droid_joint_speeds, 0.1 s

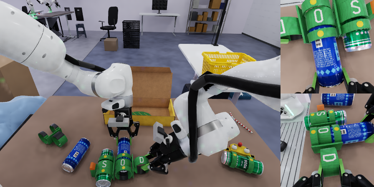R joints 51 -7 -1 -157 110 149 -139, 254 -17 44, 1 78 -63, 100 -1 0, 34. L joints 8 19 -46 -123 -2 121 143, 358 77 32, -37 -3 -93, -5 100 -1, 54. Camera -113 2 595, 84 1 -54, 2 -100 1

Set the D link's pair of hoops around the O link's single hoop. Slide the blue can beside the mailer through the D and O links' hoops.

[0.00, -0.02, 0.00, -0.02, -0.01, 0.00, 0.01, 1.00, 0.00, 0.00, 0.00, 0.00, 0.00, 0.00, 0.00, 0.85]
